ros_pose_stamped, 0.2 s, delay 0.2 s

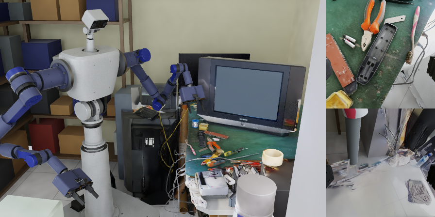R 397 -417 53, 89 3 -46, 16 -95 26, 82. L 396 458 186, 49 -26 -83, -47 -88 0, 82. Base. Camera 1307 -1142 864, -55 76 -34, 81 59 0
right_pose: {position: {x: 0.3967, y: -0.4168, z: 0.0529}, orientation: {x: 0.843, y: 0.139, z: 0.516, w: 0.069}}
right_gripper: {position: 0.0820}
left_pose: {position: {x: 0.3964, y: 0.4582, z: 0.1859}, orientation: {x: 0.928, y: -0.230, z: 0.283, w: 0.070}}
left_gripper: {position: 0.0820}
base: {forward: 0.0000, left: 0.0000, turn_left: 0.000}

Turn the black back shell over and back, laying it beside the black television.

right_pose: {position: {x: 0.3967, y: -0.4170, z: 0.0530}, orientation: {x: 0.843, y: 0.138, z: 0.516, w: 0.069}}
left_pose: {position: {x: 0.4049, y: 0.4667, z: 0.1601}, orientation: {x: 0.921, y: -0.281, z: 0.261, w: 0.065}}
